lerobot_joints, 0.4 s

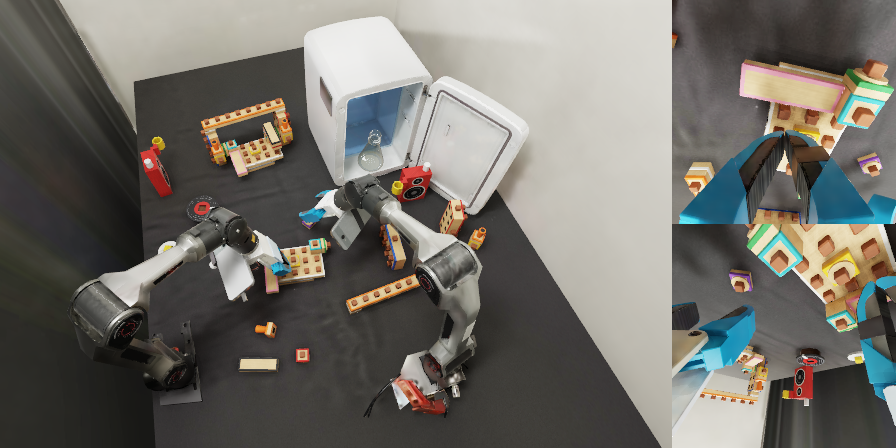R joints 14 103 -81 10 42 -70, 423 -10 87, 36 37 -86, -79 61 -7, 57. L joints 36 87 -62 -10 57 -8, 246 61 77, 9 -25 -96, 94 35 0, 0. Camera -191 -45 1030, 51 -3 -86, -3 -100 1
{"right_j1.pos": 13.7, "right_j2.pos": 103.2, "right_j3.pos": -81.1, "right_j4.pos": 9.9, "right_j5.pos": 42.3, "right_j6.pos": -70.1, "right_grip.pos": 43, "left_j1.pos": 35.7, "left_j2.pos": 87.4, "left_j3.pos": -61.8, "left_j4.pos": -9.7, "left_j5.pos": 57.1, "left_j6.pos": -8.3, "left_grip.pos": 0}

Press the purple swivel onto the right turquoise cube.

{"right_j1.pos": 14.1, "right_j2.pos": 106.2, "right_j3.pos": -78.8, "right_j4.pos": 12.6, "right_j5.pos": 38.9, "right_j6.pos": -68.4, "right_grip.pos": 43, "left_j1.pos": 35.7, "left_j2.pos": 87.6, "left_j3.pos": -61.8, "left_j4.pos": -9.7, "left_j5.pos": 57.1, "left_j6.pos": -8.3, "left_grip.pos": 0}
